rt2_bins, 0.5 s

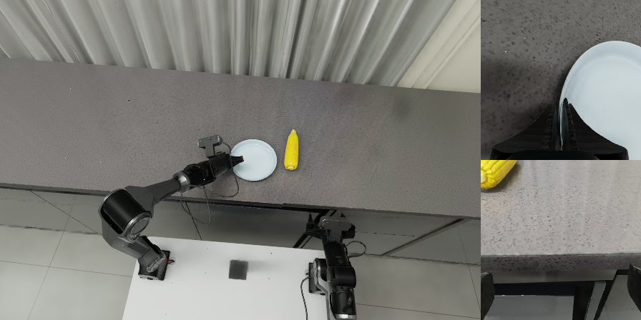R 162 -270 14, 91 1 -42, 2 -100 1, 97. L 342 60 20, 63 -28 -72, 5 -91 41, 3. Camera -152 -6 914, 48 3 -87, 8 -100 1

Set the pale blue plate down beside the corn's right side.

0 140 143 182 157 149 133 60 128 127 180 128 127 128 255
